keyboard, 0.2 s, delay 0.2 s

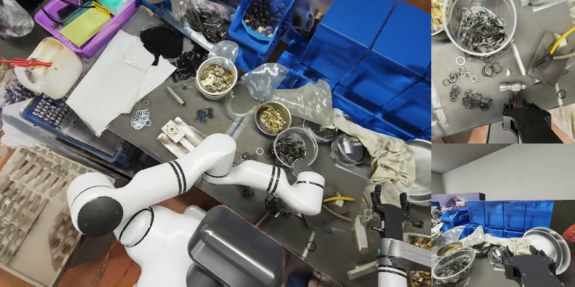R 491 740 56, 32 26 91, 95 -3 -32, 64. L 196 888 22, -2 99 -10, 70 -6 -71, 36. Camera 933, 0 96 27, 100 0 0

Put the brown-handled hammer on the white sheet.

L> d1 f8 x3
